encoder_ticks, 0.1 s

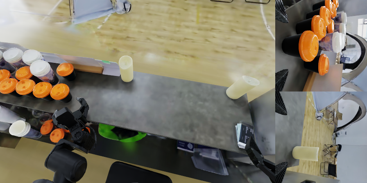R joints 23 -8 -53 -160 -31 62 37, 377 -346 181, 94 23 -26, 24 -97 1, 95. L joints 32 7 12 -147 27 30 58, 337 462 63, 58 76 -27, 80 -61 0, 95. Camera 162 52 678, 46 12 -88, 26 -97 0
2311,1954,1446,228,1697,2756,2463,95,2414,2123,2182,376,2358,2386,2710,95

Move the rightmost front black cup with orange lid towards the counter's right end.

2311,1954,1446,228,1697,2756,2463,95,2360,2172,2221,451,2402,2373,2701,95
